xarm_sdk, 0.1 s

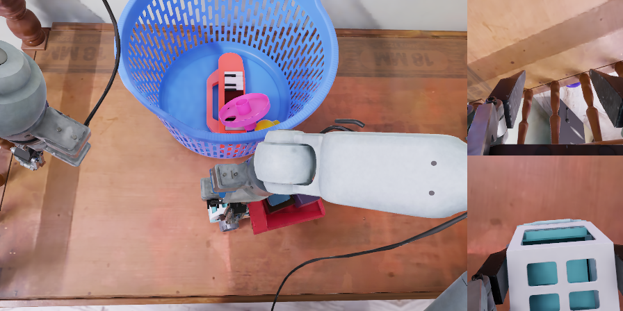R 323 -3 95, 1 34 -94, 99 15 6, 72. L 389 306 259, 17 24 -96, -91 41 -6, 59. Camera 144 2 865, 35 -5 -93, -1 -100 5
right.set_servo_cartesian([323.4, -2.6, 95.5, 176.1, -19.4, 99.7])
right.set_gripper_position(600)
left.set_servo_cartesian([389.0, 306.0, 259.1, -176.7, 16.8, -113.4])
left.set_gripper_position(498)

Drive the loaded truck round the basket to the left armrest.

right.set_servo_cartesian([322.1, 28.4, 94.2, 176.6, -21.6, 95.5])
right.set_gripper_position(251)
left.set_servo_cartesian([389.0, 306.1, 259.3, -176.7, 16.8, -113.4])
left.set_gripper_position(506)
